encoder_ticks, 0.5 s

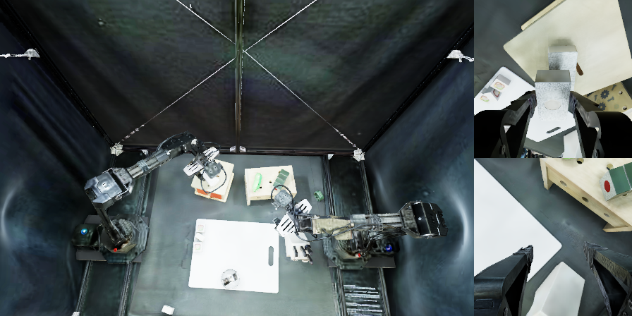R joints 1 -25 37 -27 58 58, 72 -169 206, 37 37 -85, 70 -71 0, 56. L joints 43 13 -3 -20 80 91, 235 117 173, -26 -22 -94, 69 -73 -2, 36. Camera -206 -7 1256, 44 1 -90, 2 -100 1
2063,1760,2466,1741,2707,2710,56,2533,2191,2011,1825,2964,3087,36

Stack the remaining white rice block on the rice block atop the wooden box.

2063,1760,2466,1740,2707,2710,57,2552,2204,1997,1821,2961,3090,24
